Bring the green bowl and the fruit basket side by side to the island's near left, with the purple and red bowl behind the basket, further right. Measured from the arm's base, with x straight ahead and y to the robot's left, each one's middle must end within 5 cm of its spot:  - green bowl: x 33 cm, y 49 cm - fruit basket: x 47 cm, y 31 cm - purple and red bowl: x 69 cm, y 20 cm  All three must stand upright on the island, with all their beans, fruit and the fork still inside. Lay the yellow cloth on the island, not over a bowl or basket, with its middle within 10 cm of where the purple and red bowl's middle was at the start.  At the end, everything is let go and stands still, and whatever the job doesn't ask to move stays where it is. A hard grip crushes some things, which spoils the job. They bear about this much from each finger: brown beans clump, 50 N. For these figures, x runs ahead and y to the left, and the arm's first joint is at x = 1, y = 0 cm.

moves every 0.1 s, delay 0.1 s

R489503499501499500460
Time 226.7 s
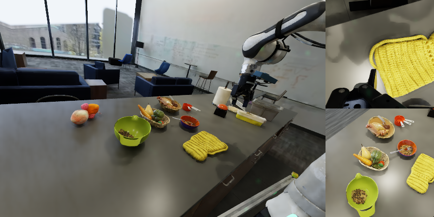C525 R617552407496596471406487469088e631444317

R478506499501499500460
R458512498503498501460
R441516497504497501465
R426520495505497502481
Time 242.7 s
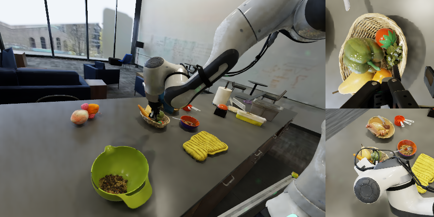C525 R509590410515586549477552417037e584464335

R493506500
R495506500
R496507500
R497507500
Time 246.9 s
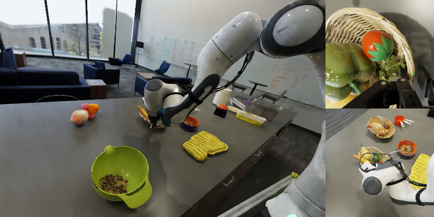C525 R510612418512586550481551416014e575477342

R501501498500500500492
R502505495499500499495
R503502494499500499495
R503497495499500499495
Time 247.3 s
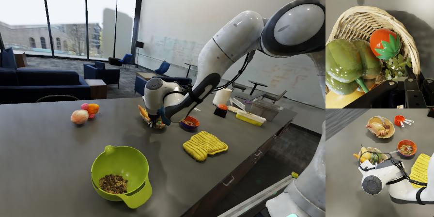C525 R509610419511585551480552417006e576476342

R503489495
R503482495
R503475495
R504469496
R506471497
R508475498
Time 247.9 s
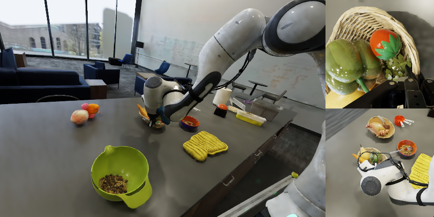C525 R508608418511585551480552417005e576475342

R509481497
R510486497
R509488497
R507488498
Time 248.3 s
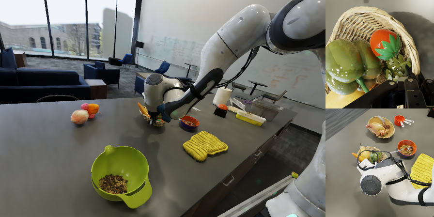C525 R508605418511585551480552417005e577473341

R505490498
R502494499
R501498499
hold
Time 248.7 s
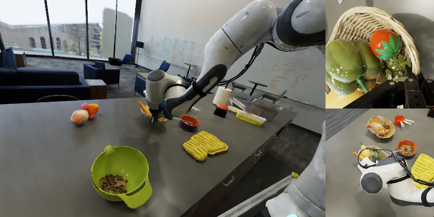C525 R510602418512586550481551416005e579471340

R499503501
R498503501
R498503502
R498502502
R498502502
R498502502
R497502502
R497502502
R497502502
R497502502
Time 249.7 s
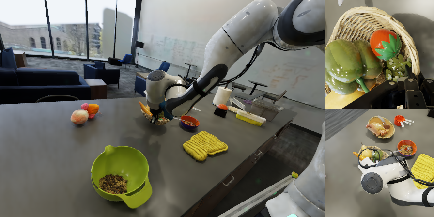C525 R511602417513586550481551416005e579471340

R497501502
R497501502
R497500501
hold
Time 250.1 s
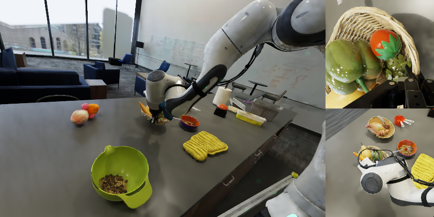C525 R510602418512586550481551416005e579471340

hold
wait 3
R502500491500499500495
R504500482500497500495
R508501467500495500495
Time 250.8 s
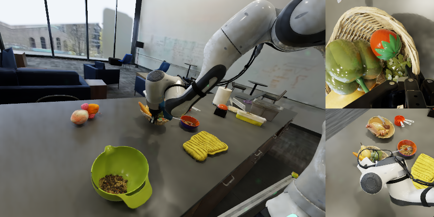C525 R509602417512586550481551416005e579471340

R513500454501493500495
R520497439501491501495
R525493429502490501495
R529490422502489501495
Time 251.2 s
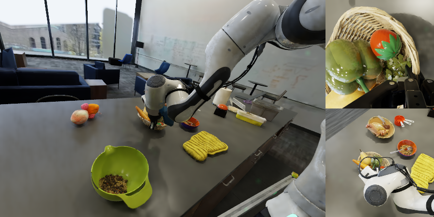C525 R509606406509586550487550415005e579469337

R532488419501488501495
R533488419501488501495
R533489419501487501495
R532491423501488501495
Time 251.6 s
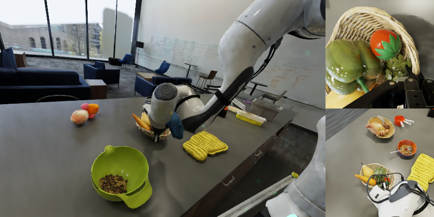C525 R514606383503586551497551414005e583462329

R531493426501488501495
R527502440501491502495
R523509453501494502495
R518514471500497502495
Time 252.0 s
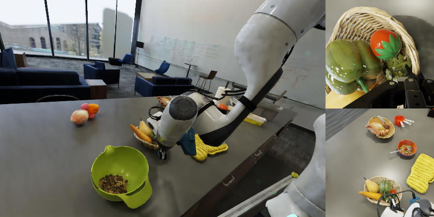C525 R519607362498586551507551414005e586458322

R513516484
R509511493
R508508496
R507507496
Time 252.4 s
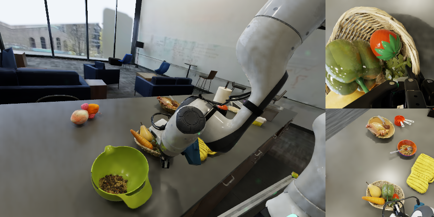C525 R521610358496586552507552415005e586458321

R507507496
R507506496
R507506496
R507506496
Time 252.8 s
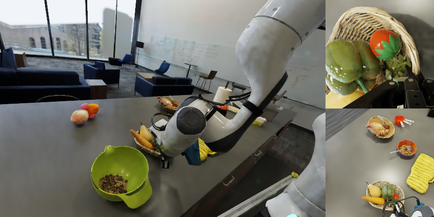C525 R521610358496585552507552415005e586458321

R507505496
R507504496
R506504496
R506504496
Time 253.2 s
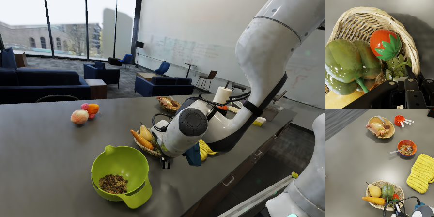C525 R521610358495585552507552415005e585458321

R506504496499500499531
R506503496499500499531
R506503496499500499531
R504501499500500499519
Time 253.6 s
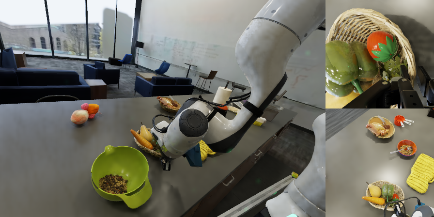C525 R523612356495586551508551414024e585458321

R500487495501501500506
R499475490
R501455481500502501500
R505437474
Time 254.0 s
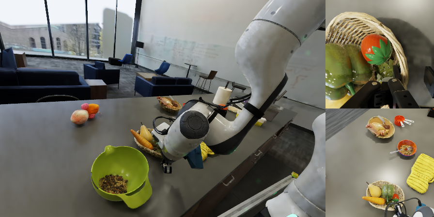C525 R523612354496587550507550414036e586458320

R519432496499504500500
R533435520498506500500
R545453550497508499500
R550470570495509499500
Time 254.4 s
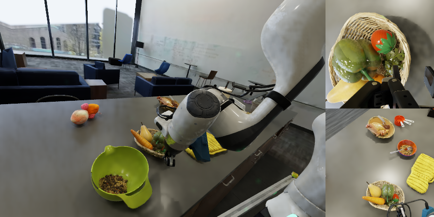C525 R525598353497588548503548412036e598451317

R550484578494510499500
R545492578492510500500
R541495575492509500500
R538495574493509500500
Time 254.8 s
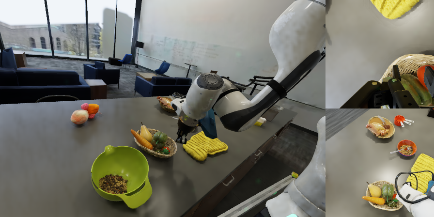C525 R540593376502590543493543410036e607448321

R536496574493508500500
R533498576494508501500
R530502579494508501500
R530505582494508500500
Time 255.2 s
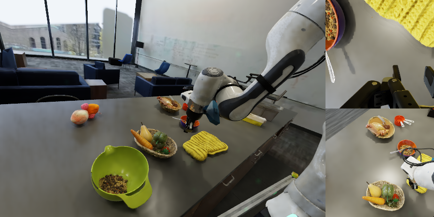C525 R553592398505593536483537408036e610448327

R527509577494507500500
R523511573494507500500
R516511559496505500500
R510510547497503500500
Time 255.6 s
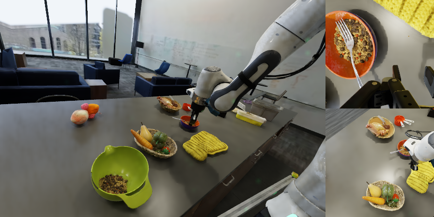C525 R565594419508595530474531409036e608451335

R500507528
R495504515
R492500507
R492498504
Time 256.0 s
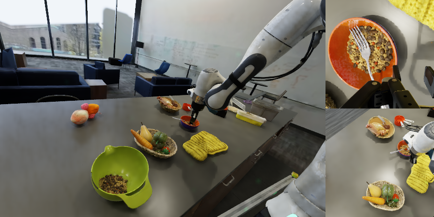C525 R568596427509595529472531409036e605455340

R493497504
R494497504
R496497504
R499499503
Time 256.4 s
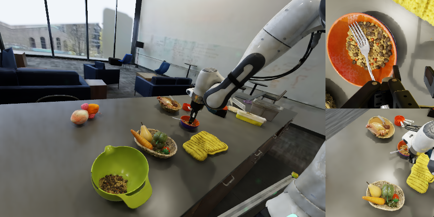C525 R566596428508595529472530409036e605455340

hold
hold
hold
hold
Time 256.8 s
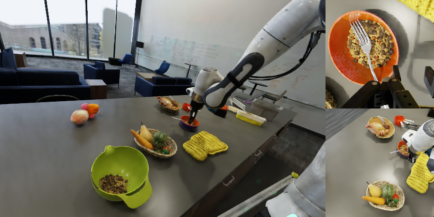C525 R566596428508596528473529408036e605455341

hold
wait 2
R500508503
R501517506
R502530511
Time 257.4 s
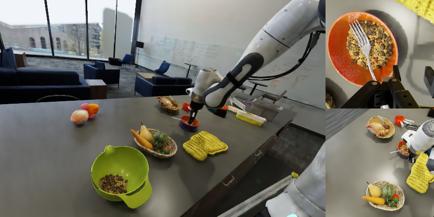C525 R566597428508596528473529408036e605456342

R502540515
R502544518
R502544518
R501535516
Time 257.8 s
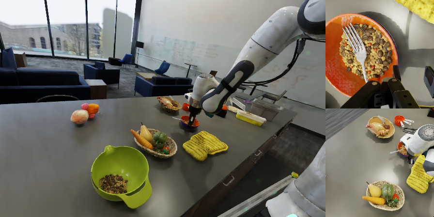C525 R567606430509596526473528408036e601460347

R500526514
R501516509
R501509507
R501504504
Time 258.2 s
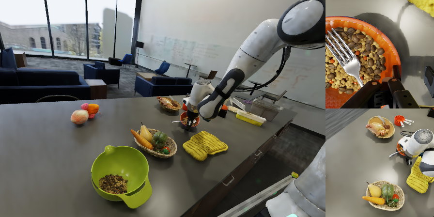C525 R567614433509596527474528408037e597466352

R501501503
R501500502
hold
hold
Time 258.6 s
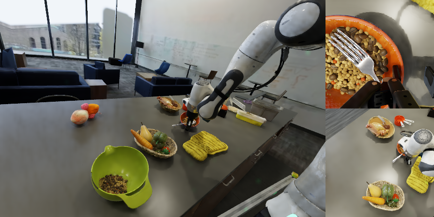C525 R567614434509596527474529408037e597467353

hold
R500501497
R500501496
R500500496
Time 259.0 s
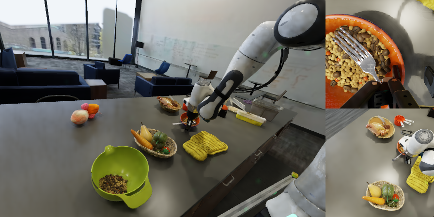C525 R568615435508596528472529408037e596467353

R501500496
R501499497
R501499499
R501498500
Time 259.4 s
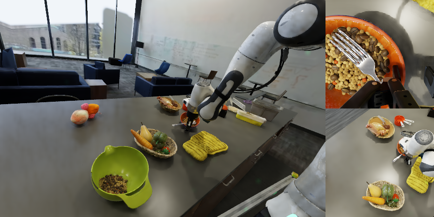C525 R567615434508596528473529408037e596467353

R501498500
R501498500
R501498500
R500498500
R500498500
R500498500
R500498500
R500498500
R500498500
hold
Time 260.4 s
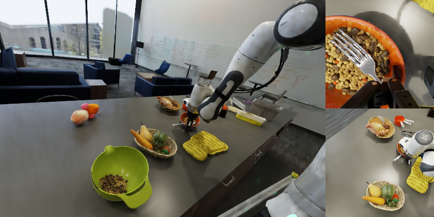C525 R568615434508596528473529408037e596467353

hold
hold
hold
hold
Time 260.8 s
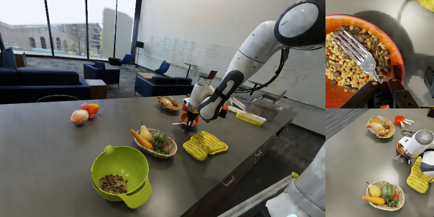C525 R567615435508596528473529408037e596467353

hold
R501500498499499499464
R501500499499499499464
R501500499499499499465
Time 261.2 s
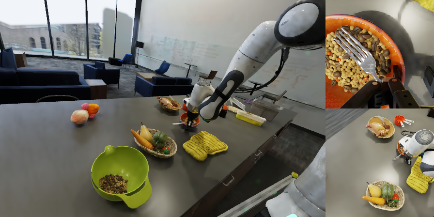C525 R568614435508596528473529408028e596467353

R500500499499499499481
R500500499499499500490
R500503498499499500491
R500500497499499500492
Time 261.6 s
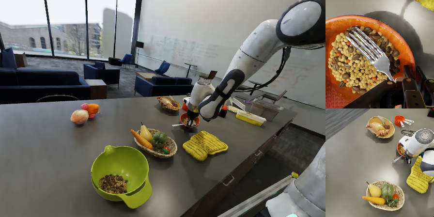C525 R568613435508595529473530409009e597466352

R500497497499499500492
R500489497499499500492
R500481498
R501476498
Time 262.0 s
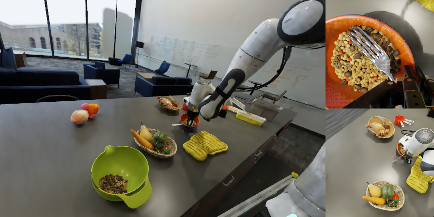C525 R567612435508596528473529408008e597465352

R501473499
R500476502
R499480504
R499486505
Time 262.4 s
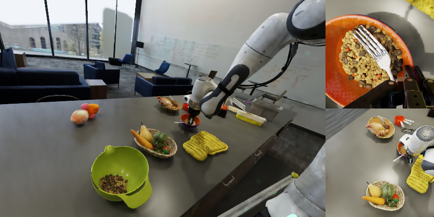C525 R568608433509596527474529408007e600463349

R499490505
R498492506
R498492506
R498492506
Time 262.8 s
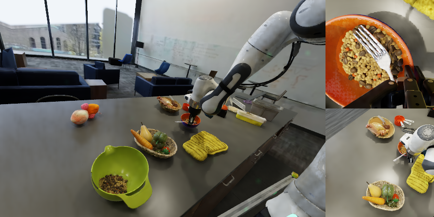C525 R568607433509596527474529408007e601462349

R498493505
R498496503
R498499502
R498501500
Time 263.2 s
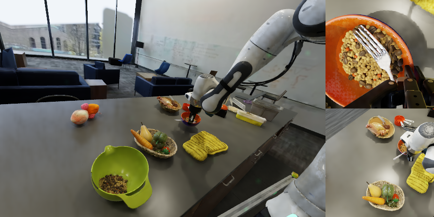C525 R568605434508596528474529408007e601461348

R499502500
R500502500
R500502501
R500502501
R500502501
R500502501
R500502501
R500502501
R500502501
R500502501
R500502501
hold
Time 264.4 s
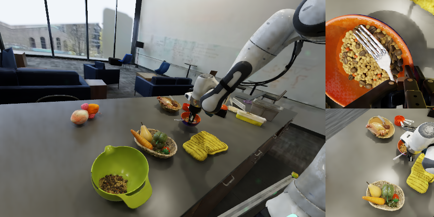C525 R568605434508596528474529408007e601461348

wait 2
R499500502
R499499502
R490500500501497500494
R482500498501493500494
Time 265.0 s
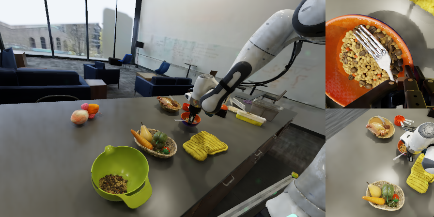C525 R568605434508596528474529408007e601461348

R467501493500487500494
R456502490500482500494
R443503487500476500494
R435503485501472500494
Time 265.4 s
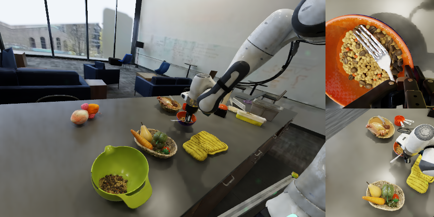C525 R559605432505596528485528405007e600462348

R428503485501468500494
R425503485502466500494
R427505486502467500494
R431507488502469500494
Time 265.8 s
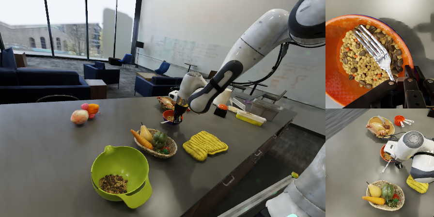C525 R538605426496596527515527405007e596464349

R445516492502476500494
R457523495502484500494
R474526500502491500494
R484526502502494500494
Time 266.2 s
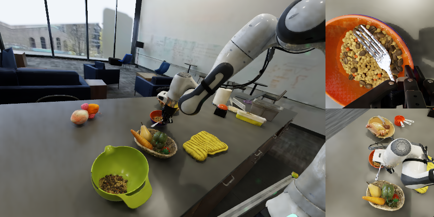C525 R522609422490596526535528410007e591469351

R491517503502496501494
R500500500500500500494
R500500500
hold
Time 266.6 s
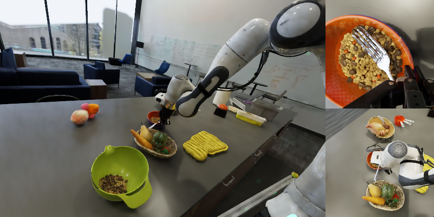C525 R520611423489596526537528411007e589472353

hold
R500501499498500500494
R500502499495500500494
R500503499493500500494
R500504499492500501494
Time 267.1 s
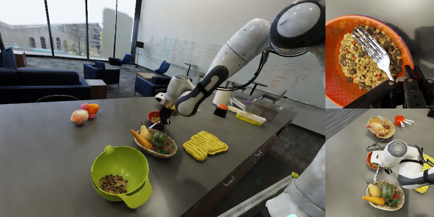C525 R520611423489596524536526411007e590472354

R500505499493500501494
R500506498494500501494
R499507498496500500494
R499508497497499500494
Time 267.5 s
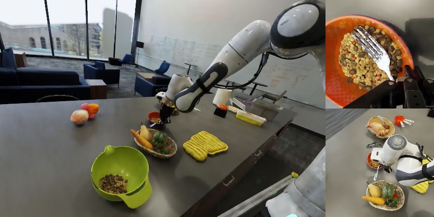C525 R520611423488598518536521409007e593472356

R499508497
R499508497
R499508496
R499508496
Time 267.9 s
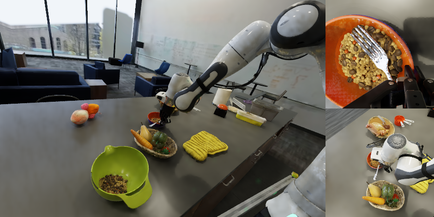C525 R520611424488598517536521409007e593472357

R500500500500500500494
hold
hold
hold
R500500500500500500530
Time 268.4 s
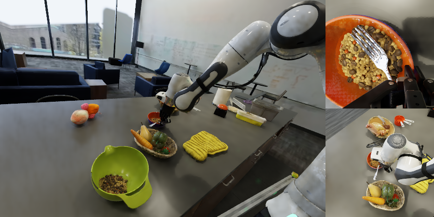C525 R520611424488598517536520409007e593473357

R500499500500500500530
R500499500500500500530
R500499500500500500518
R501488498500500500506
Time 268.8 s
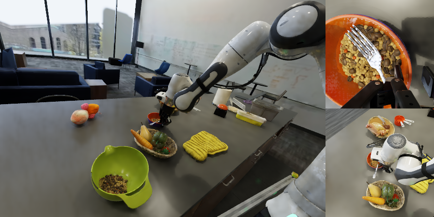C525 R520611424488598517536520409034e594473357

R502477497
R510458493498498498500
R518441490497496497500
R543441489493492493500
